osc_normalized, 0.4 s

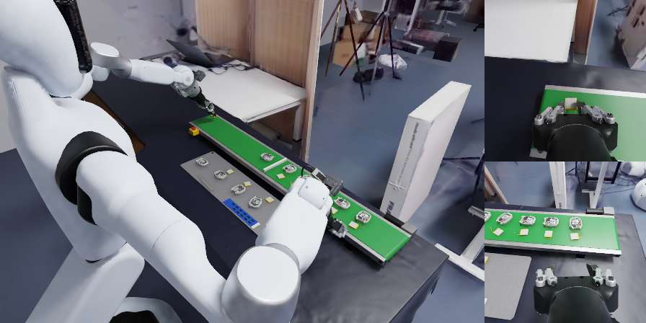R 537 -378 125, 61 5 -79, 8 -100 0, 65. L 736 494 94, 57 6 -82, 10 -99 0, 24. Camera -115 -723 854, 53 62 -58, 76 -65 1

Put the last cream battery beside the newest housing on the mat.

[0.000, 0.000, 0.000, 0.000, 0.000, 0.000, -0.47, -0.162, -0.212, 0.007, 0.010, 0.001, 0.077, 0.79]
